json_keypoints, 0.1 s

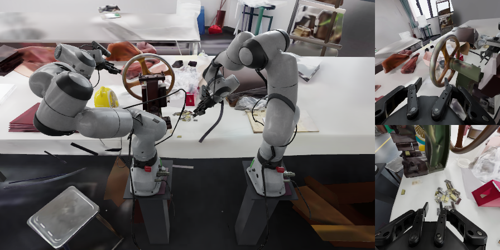R 409 51 76, 8 65 -76, 99 -10 2, 36. L 455 517 368, 68 -45 -57, -66 -72 -22, 68. Camera -724 101 966, 75 0 -66, 0 -100 0
{"right": {"points": [399.8, -26.9, 167.0, 381.7, 53.7, 75.6, 436.9, 48.2, 76.6]}, "left": {"points": [373.7, 571.6, 436.9, 426.4, 485.4, 358.6, 484.6, 548.6, 377.7]}}

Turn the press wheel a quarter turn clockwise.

{"right": {"points": [411.7, -31.1, 148.0, 391.1, 48.1, 55.9, 446.4, 42.5, 55.6]}, "left": {"points": [393.0, 571.8, 430.1, 445.9, 482.2, 356.8, 504.7, 539.2, 378.6]}}
